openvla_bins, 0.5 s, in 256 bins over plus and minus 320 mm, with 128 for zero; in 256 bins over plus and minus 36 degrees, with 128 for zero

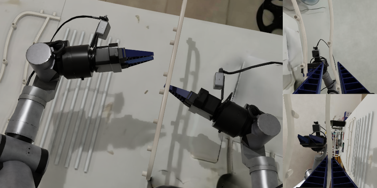R 76 -22 988, -84 -53 12, 1 21 98, 9. L 23 -103 921, 99 -14 0, -2 -19 -98, 35. Camera 1162, 0 -28 -96

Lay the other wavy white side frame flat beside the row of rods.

128 128 128 128 128 128 0 145 125 128 128 128 128 89
